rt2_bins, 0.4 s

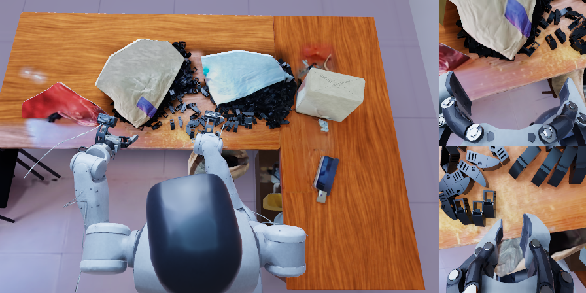R 477 -26 59, 49 -4 -87, -20 -98 -7, 24. L 450 336 185, 76 -24 -60, -27 -96 4, 126. Camera 25 -49 1323, 30 -1 -95, 1 -100 1

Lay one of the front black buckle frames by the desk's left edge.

0 135 145 123 128 130 124 208 128 128 128 128 128 128 0
